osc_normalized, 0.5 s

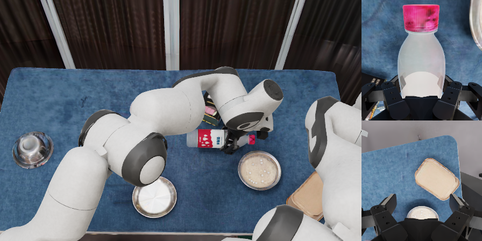R 328 -496 241, 0 0 -100, -98 18 0, 85. L 482 -196 25, 1 34 -94, -100 2 0, 54. Camera -204 -56 1359, 50 0 -87, 0 -100 0

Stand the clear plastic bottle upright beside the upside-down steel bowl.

[0.000, 0.000, 0.000, 0.000, 0.000, 0.000, -1.00, 0.010, 0.193, 0.339, -0.209, -0.030, 0.023, 0.66]
